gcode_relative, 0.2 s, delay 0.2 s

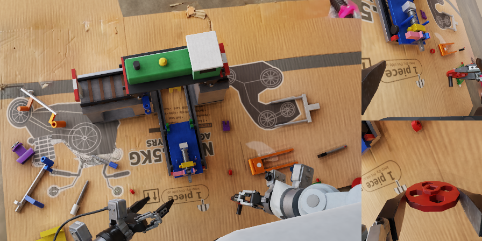R 167 -118 54, 20 41 -89, -41 -79 -45, 60. L 218 93 114, 47 -77 -44, -27 -60 76, 101. Camera 110 65 1206, 26 -6 -96, -22 -98 0

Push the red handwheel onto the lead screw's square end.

T1 G91 G1 X10.8 Y25.6 Z2.2 A-1.8 B0.3 C4.9 S19.5
T2 G91 G1 X0.0 Y0.0 Z0.0 A0.0 B0.0 C0.0 S101.3
